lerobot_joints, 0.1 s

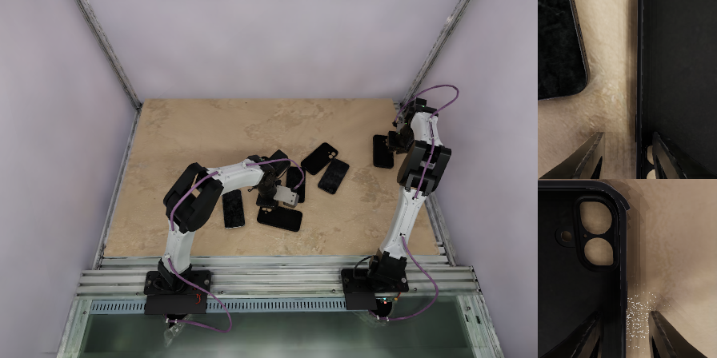R joints -19 145 127 -66 -2 -10, 487 -473 17, 11 -2 -99, -17 -99 0, 28. L joints -45 116 78 -44 11 59, 266 3 18, -2 -23 -97, -97 24 -3, 30. Camera -172 34 970, 49 -1 -87, -1 -100 1
{"right_j1.pos": -19.4, "right_j2.pos": 144.7, "right_j3.pos": 127.0, "right_j4.pos": -65.7, "right_j5.pos": -1.6, "right_j6.pos": -9.8, "right_grip.pos": 32, "left_j1.pos": -44.8, "left_j2.pos": 116.4, "left_j3.pos": 78.2, "left_j4.pos": -43.5, "left_j5.pos": 10.6, "left_j6.pos": 59.3, "left_grip.pos": 34}

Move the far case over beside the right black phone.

{"right_j1.pos": -19.4, "right_j2.pos": 144.7, "right_j3.pos": 127.0, "right_j4.pos": -65.7, "right_j5.pos": -1.6, "right_j6.pos": -9.8, "right_grip.pos": 0, "left_j1.pos": -44.9, "left_j2.pos": 115.3, "left_j3.pos": 79.7, "left_j4.pos": -47.3, "left_j5.pos": 10.8, "left_j6.pos": 59.1, "left_grip.pos": 34}
